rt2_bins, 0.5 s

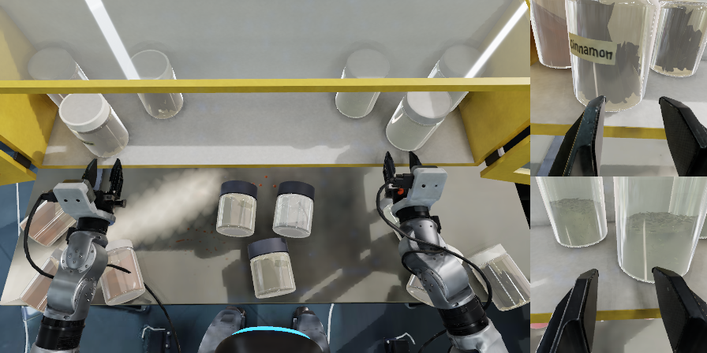R 404 -223 229, 99 6 -9, 6 -100 -3, 37. L 359 320 224, 100 5 0, 5 -100 6, 37. Camera 90 7 805, 41 3 -91, 6 -100 0

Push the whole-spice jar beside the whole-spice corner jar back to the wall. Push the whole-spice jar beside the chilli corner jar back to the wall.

0 155 111 127 126 128 135 144 161 135 128 129 134 124 143
